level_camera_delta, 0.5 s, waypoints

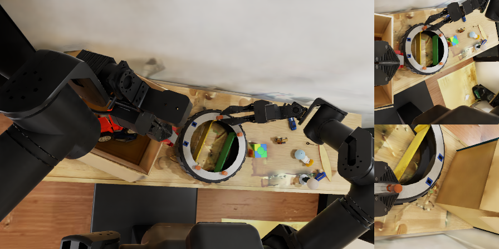R 409 908 100, -70 71 -7, -10 0 99, 15. L 120 600 28, 52 82 -24, -42 0 -91, 0. Camera 1019, 28 96 7, 96 -28 0

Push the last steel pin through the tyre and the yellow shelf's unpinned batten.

R500510500500500499497 L499500499500500500500
